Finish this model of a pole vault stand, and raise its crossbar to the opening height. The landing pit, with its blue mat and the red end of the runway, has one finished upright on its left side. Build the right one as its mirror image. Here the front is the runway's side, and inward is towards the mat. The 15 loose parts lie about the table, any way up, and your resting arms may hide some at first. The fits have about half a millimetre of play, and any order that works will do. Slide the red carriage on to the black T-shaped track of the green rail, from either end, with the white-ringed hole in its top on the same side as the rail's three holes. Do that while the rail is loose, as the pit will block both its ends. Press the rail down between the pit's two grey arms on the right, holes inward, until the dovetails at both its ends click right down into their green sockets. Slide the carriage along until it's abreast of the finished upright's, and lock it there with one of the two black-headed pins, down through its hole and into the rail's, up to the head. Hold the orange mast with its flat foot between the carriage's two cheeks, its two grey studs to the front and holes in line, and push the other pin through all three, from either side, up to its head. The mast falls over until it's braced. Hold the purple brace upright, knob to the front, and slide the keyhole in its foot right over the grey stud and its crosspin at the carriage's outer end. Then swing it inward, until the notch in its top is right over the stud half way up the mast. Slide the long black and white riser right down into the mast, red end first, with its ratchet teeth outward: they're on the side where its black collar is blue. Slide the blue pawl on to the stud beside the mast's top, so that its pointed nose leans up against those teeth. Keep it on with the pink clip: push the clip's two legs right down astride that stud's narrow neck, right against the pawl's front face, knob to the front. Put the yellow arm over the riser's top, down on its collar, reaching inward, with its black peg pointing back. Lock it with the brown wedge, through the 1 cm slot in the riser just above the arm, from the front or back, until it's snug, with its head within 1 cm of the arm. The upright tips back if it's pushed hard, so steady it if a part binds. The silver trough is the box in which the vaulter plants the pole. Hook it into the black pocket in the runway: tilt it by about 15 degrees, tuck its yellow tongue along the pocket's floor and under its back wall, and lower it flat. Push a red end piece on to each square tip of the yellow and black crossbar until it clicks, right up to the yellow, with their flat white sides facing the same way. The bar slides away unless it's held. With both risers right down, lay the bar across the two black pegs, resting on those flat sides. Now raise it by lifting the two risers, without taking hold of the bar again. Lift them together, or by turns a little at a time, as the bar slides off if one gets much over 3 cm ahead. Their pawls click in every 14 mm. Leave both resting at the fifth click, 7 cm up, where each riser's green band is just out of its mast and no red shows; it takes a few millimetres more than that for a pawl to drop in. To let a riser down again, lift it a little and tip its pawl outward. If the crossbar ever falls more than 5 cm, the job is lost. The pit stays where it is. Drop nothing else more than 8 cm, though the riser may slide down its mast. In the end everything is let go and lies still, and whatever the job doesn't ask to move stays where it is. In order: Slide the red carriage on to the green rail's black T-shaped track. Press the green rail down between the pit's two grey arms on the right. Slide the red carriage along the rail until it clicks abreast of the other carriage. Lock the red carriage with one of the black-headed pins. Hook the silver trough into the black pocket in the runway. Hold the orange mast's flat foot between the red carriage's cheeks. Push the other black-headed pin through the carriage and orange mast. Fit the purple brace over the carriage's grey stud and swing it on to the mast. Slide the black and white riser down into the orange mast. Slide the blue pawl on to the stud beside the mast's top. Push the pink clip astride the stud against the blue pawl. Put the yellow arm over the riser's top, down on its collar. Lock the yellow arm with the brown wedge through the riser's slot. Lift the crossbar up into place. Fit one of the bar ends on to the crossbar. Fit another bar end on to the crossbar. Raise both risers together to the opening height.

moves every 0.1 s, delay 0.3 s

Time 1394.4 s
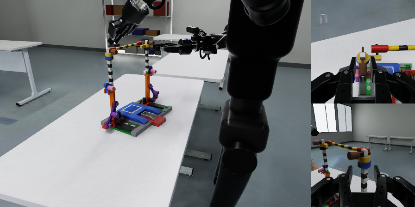C524 R498549514403499477523501403044e607534568 L462533455440570537553500585026e528459383

R508502502 L506497497
R508503502e511500500 L505496496
R508503503e511501499 L505496496
R508503503 L505496496e509493500
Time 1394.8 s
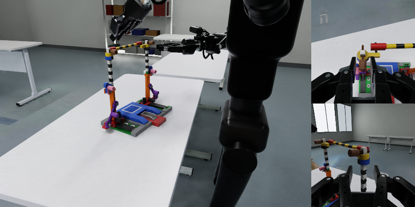C524 R502549515403499477523501403044e611533569 L464530454439570538553500585026e532457382

R508502502 L505496497e509493501
R505501502 L503496499
R502502502
R500501501
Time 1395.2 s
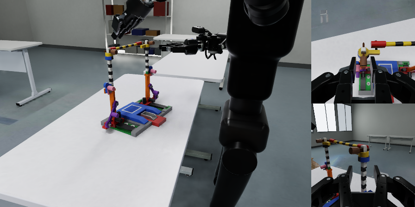C524 R505549516403500477523501403044e614532569 L465528453439570538553500585026e534456381

L501502500
L501502500
hold
hold
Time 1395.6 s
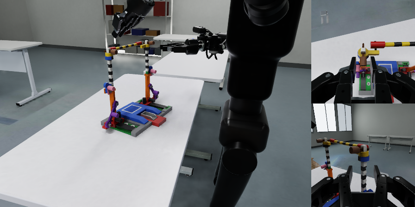C524 R505549516403500477523501403044e615532569 L466528453439570538553500585026e535455381

hold
hold
hold
hold
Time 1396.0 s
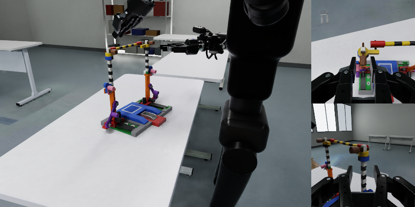C524 R505549516403500477523501403044e615532569 L466528453440570538553500585026e535455381

hold
hold
hold
hold
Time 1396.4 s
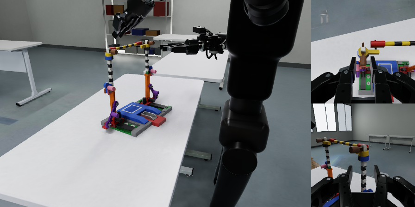C524 R505549516403500477523501403044e615532569 L466528453440570538553500585026e535455381

hold
hold
hold
hold
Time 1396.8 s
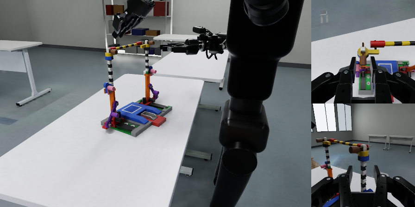C524 R505549516403500477523501403044e615532569 L466528453440570538553500585026e535455381

done
